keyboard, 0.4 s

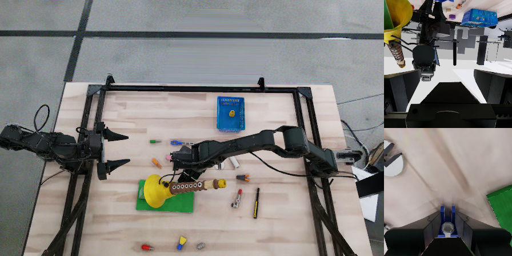R 10 1033 300, -17 98 14, -55 2 -84, 20. L -220 849 311, 97 20 16, -18 7 98, 79. Camera 1045, 0 91 42, 100 0 0

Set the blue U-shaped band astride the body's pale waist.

R> d1 r28 w5 i1 q2 x20
